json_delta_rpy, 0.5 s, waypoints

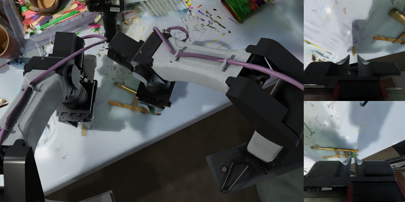R 193 -38 18, -1 -1 -100, -61 -79 2, 10. L 216 137 25, -2 0 -100, -40 -92 0, 26. Camera -1 -1 853, 24 -4 -97, -33 -94 -4

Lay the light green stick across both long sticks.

{"right": {"position": {"x": -0.3, "y": -0.2, "z": -0.2}, "grip": 0.29}, "left": {"position": {"x": 1.0, "y": -0.4, "z": 0.5}, "rotation": {"roll": -0.1, "pitch": -0.2, "yaw": 0.0}, "grip": 0.29}}
